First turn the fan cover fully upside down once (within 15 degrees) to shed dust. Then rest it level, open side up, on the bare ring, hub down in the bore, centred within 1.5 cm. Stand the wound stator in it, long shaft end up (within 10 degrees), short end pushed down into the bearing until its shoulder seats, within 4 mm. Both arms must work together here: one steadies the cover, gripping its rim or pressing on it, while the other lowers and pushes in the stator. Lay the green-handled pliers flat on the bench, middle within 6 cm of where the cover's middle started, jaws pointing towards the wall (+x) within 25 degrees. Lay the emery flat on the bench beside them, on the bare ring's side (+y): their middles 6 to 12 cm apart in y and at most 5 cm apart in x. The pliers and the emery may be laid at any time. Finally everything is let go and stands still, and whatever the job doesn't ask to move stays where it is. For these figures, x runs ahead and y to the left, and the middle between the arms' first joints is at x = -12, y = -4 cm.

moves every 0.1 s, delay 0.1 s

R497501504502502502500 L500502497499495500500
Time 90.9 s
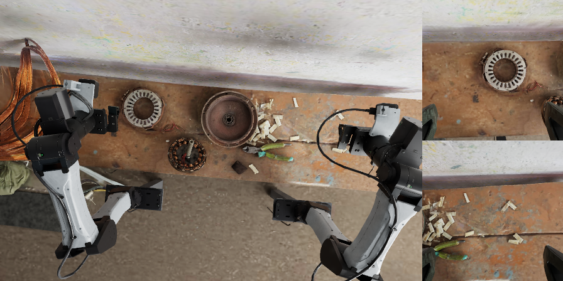C587 R601699269503587549600501493098 L428702281504589546600500491098

R495502508504505505500 L501504494497491501500
R483513510503505509500 L516509488495491501500
R470521509503504513500 L532512482493492501500
R456532507501502517491 L551517475491497501491
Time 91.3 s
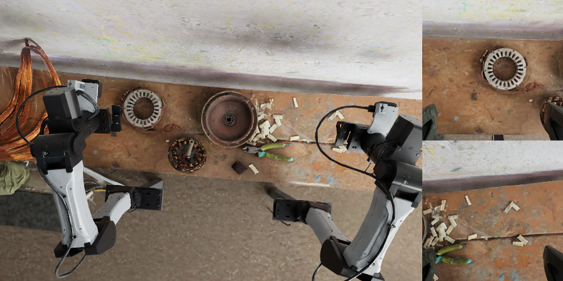C587 R601701270502587550599503490098 L429703281502590544600501495098

R450537507500501519491 L559518472491499501491
R446540508500501521490 L563522470489501501489
R445540510499501523495 L563525470488502502494
R444539512499501525491 L562530471485504503490
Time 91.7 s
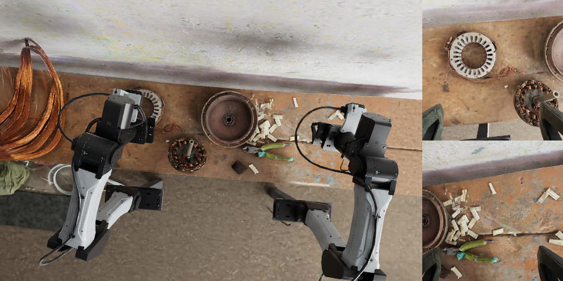C587 R585718271486589544597521489087 L455710272506594534599500483086

R443536513500501526493 L561536473483506504493
R442536513499500528490 L555541475481508506488
R442536513498499529493 L550543475481510507491
R445536512496499529489 L538543478481509507488
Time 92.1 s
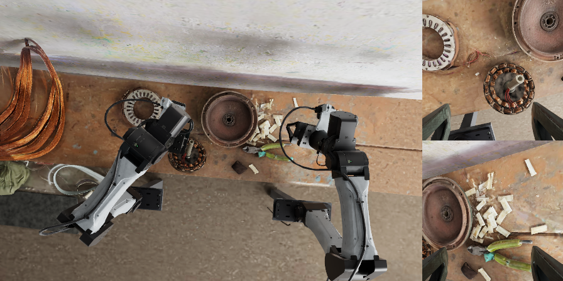C587 R569734271466586539590541487075 L477721264505598517595501469072

R448537510493498528492 L529542482482509507492
R456533507492499526490 L515536487485506506491
R462530505492499523494 L506531491487504506495
R471523502493499519493 L500521493491503504500
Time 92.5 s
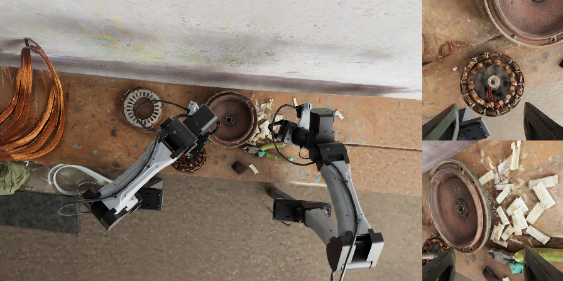C587 R556750272447579529578560481061 L487734260499600501592501460059

R477519500494499515500 L497513494493502503500
R484510500496499511500 L496507494495502502500
R487506499497498508500 L496505495496501502500
R490501498498498506500 L495504495496501503500
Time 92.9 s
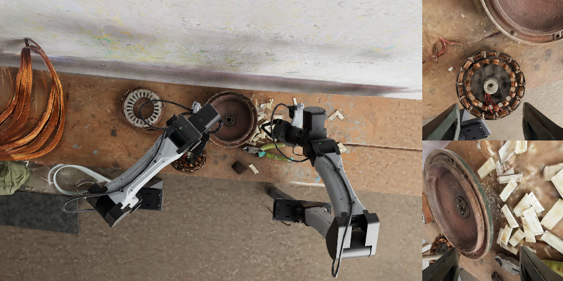C587 R551757273438574525570567476056 L488737260498600497591501459058

R492501497498498504500 L495504496496500503500
R494500496498498503500 L495504496497500503500
R494501495498498503500 L495504496497500503500
R494501495498498502500 L495503496497500503500
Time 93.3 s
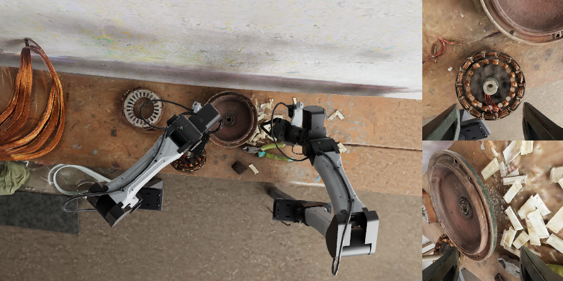C587 R551757273436573525569568476056 L488738260498600496591501459058

R495501495498498502500 L495502496497500502500
R496502495498498502500 L496501497
R498502496 L497500498
R499502497
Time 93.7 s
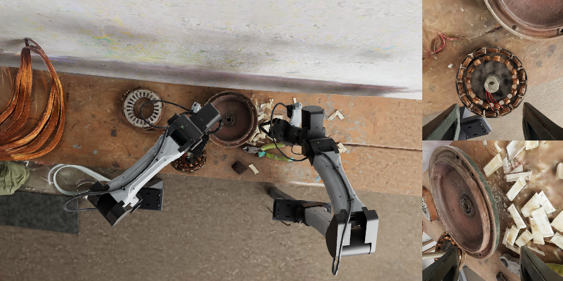C587 R550757273435572523568569476056 L487739259496600494591501458058

R499501498
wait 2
R499500505502501499500 L503503502501500499500
R497501511504503499500 L506506504502500497500
R492505511505503499500 L507513503502500497495
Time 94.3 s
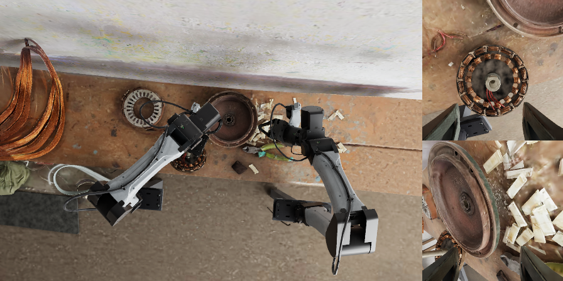C587 R549757272434571523567570476056 L487739259495600493591501458058

R489510511505503498500 L507518502501500497495
R488514510504502498500 L506520501501500497494
R487514511503503498500 L506521502501500497500
R489514511503503498495 L506520502
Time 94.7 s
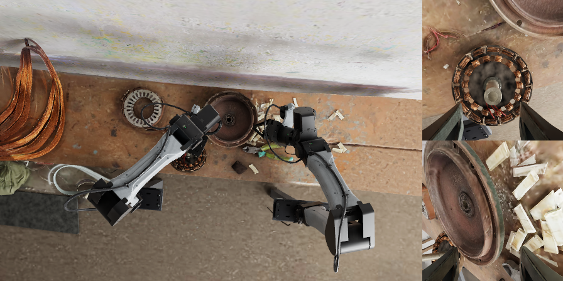C587 R544761272433571523568570478056 L486746258494599491591501458051

R489514510502503498495 L505518501502500498500
R493512510502502498500 L504515501
R495510509502502498500 L503512500502500499500
R498506508502502498500 L504507501
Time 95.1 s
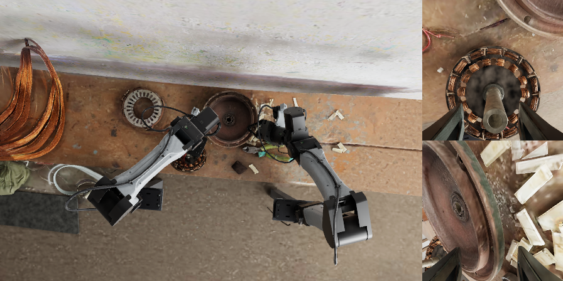C587 R540766272434572521568570477052 L485752256494599489591501458051

R499503507502502498500 L505503501
R501502507502503498500 L505501502502500498493
R502501507502503498500 L505500502502500498493
R502501507502503498500 L505499502
